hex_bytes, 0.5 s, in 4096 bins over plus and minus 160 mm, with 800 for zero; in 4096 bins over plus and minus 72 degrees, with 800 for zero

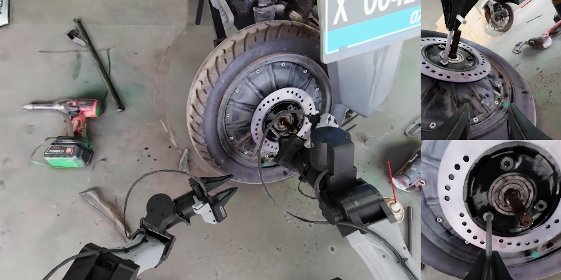R 170 607 335, -26 54 80, 83 54 -10, 6. L 50 698 263, 89 -6 45, 39 61 -69, 32. Camera 892, 0 87 48, 100 0 0

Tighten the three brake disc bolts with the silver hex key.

6699A75427247F569FFFF800800800800800800AC3
